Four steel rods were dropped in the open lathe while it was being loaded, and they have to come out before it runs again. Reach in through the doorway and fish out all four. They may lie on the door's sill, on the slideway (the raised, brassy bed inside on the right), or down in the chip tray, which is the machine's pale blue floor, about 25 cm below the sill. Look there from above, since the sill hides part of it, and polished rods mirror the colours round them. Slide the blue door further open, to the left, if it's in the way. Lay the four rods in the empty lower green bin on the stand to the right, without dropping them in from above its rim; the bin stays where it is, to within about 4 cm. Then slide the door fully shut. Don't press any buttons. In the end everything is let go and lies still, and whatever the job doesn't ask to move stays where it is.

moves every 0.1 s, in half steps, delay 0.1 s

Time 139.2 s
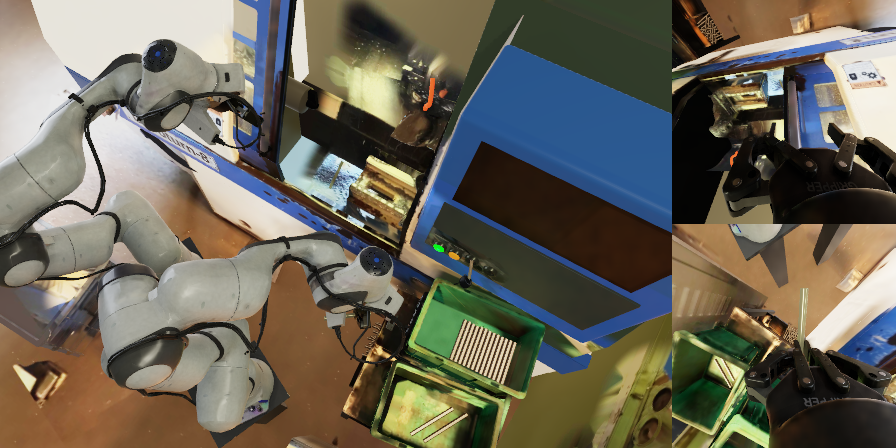C566 R518807316494599492485507599011e418691289 L448739434532590531427502568088e340704334

R536470438500488494490
R542468433498486496490
R546466431496486496490
R553464423496486496490
R548466439498488496490
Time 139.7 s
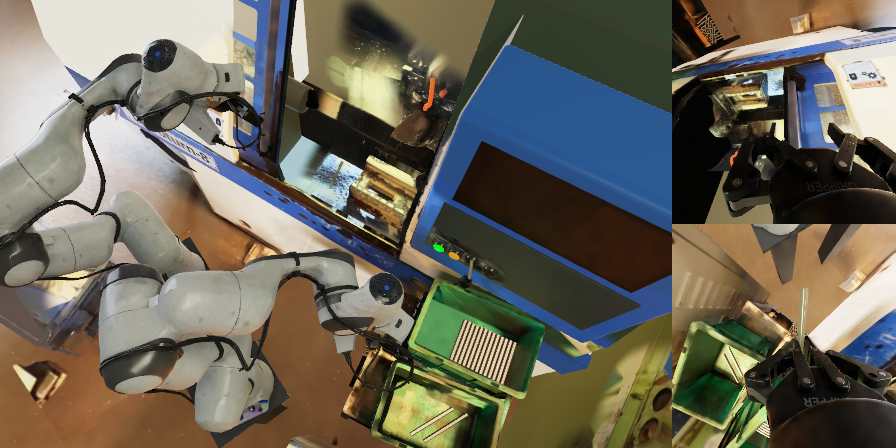C566 R523805303495600494481505598011e418691288 L448739434532590531427502568088e340704334

R556466438498488498490
R562468436498486498490
R572468428498486498490
R565476442498488500490
R571484442498486502490
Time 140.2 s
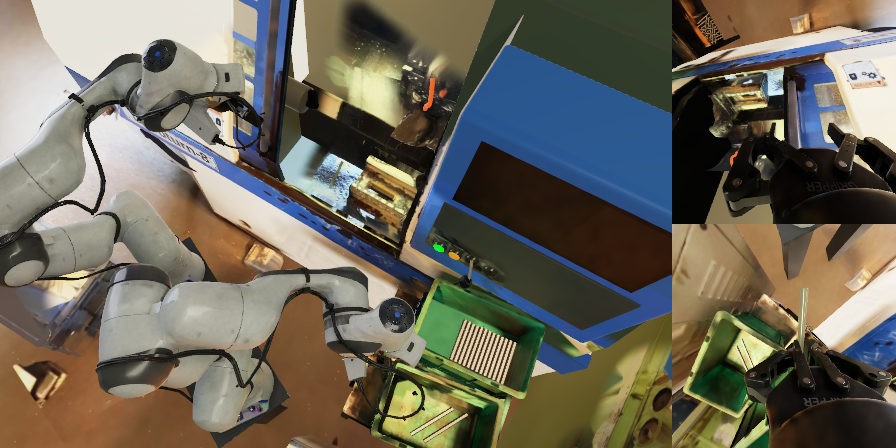C566 R530801290498600496478504597011e421690286 L448739434532590531427502568088e340704334

R578492439498486504490
R588496431498484504490
R579498441498486504490
R583508441498486504490
R586514439498484502490
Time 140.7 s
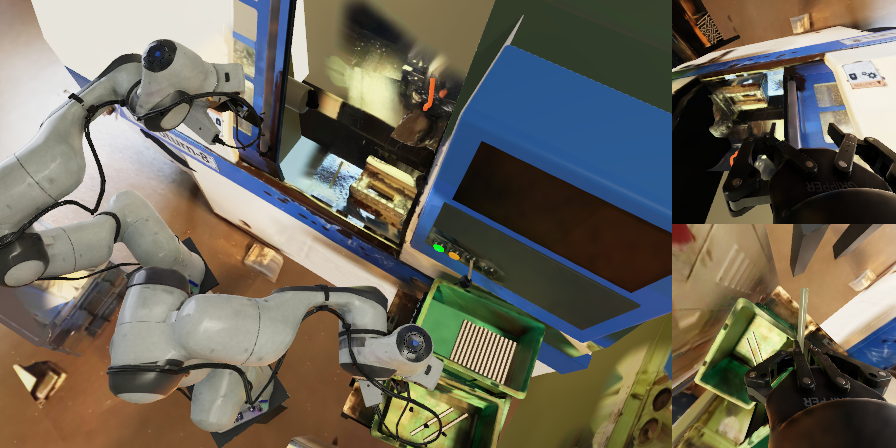C566 R538800280498600498473502596011e428689284 L448739434532590531427502568088e340704334

R592520432498482502490
R581518443496486502490
R579532443498486502490
R581544447498484502490
R585554443498480500490
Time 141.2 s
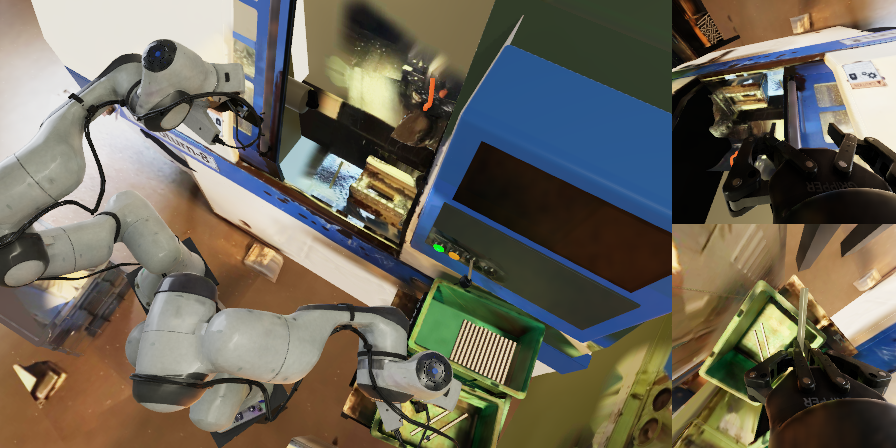C566 R548805270500600500467500594011e440688281 L448739434532590531427502568088e340704334

R573546454496484502490
R570558458496484502490
R568568462498484500490
R570580462498482500490
R558568468498486500490
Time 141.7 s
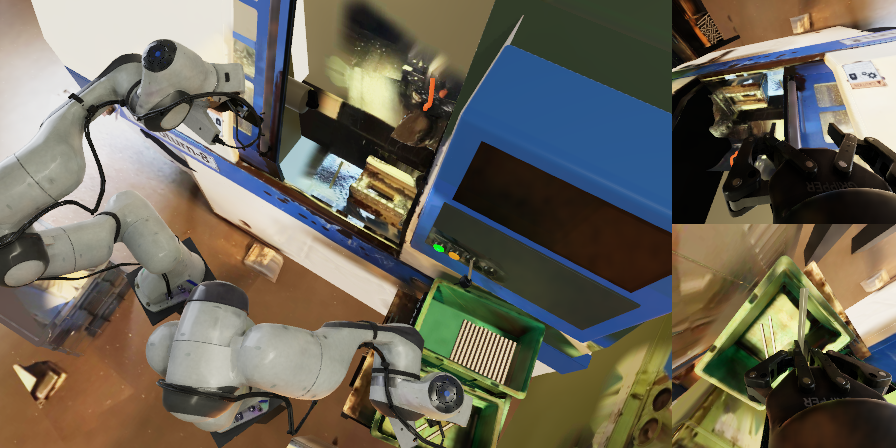C566 R555815263502600502460499592011e453689277 L448739434532590531427502568088e340704334

R554576473498488502490
R555582479498488500490
R555592483498486500490
R547578487500488500490
R543584489500490502490
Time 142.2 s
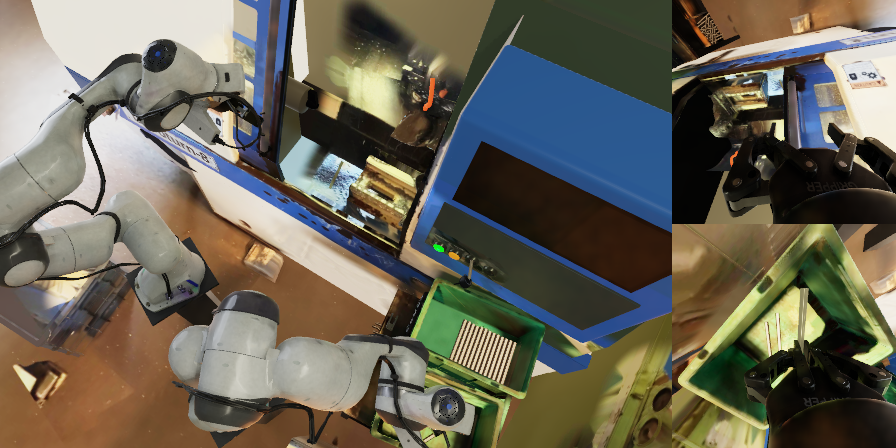C566 R560828259504600502456500590011e465692274 L448739434532590531427502568088e340704334

R542582491500492502490
R540580496500492500490
R540576498500492500490
R536562500500494502490
R534552500500494502490
